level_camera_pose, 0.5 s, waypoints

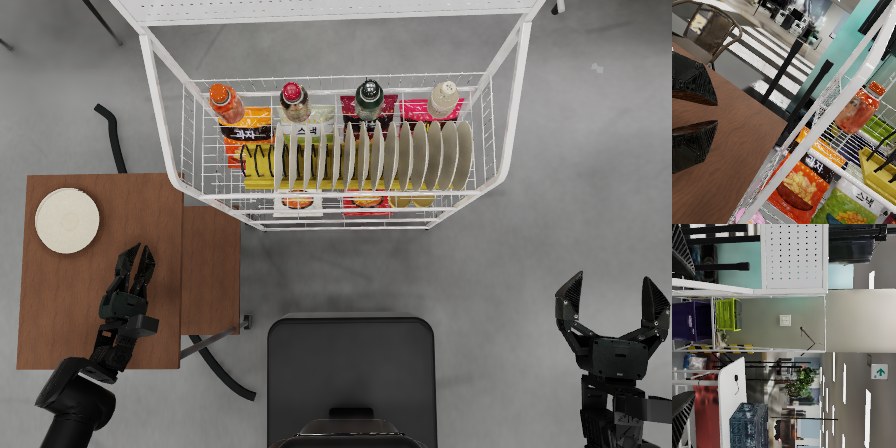R 400 733 10, 9 1 100, 100 0 -9, 94. L -487 1055 47, 7 36 93, 59 74 -33, 14. Camera 1097, -4 99 10, 100 4 0
R600683252509501600600500491094 L378764262507536593559574467014

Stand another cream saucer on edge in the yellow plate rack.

L334758250484541590511591461015
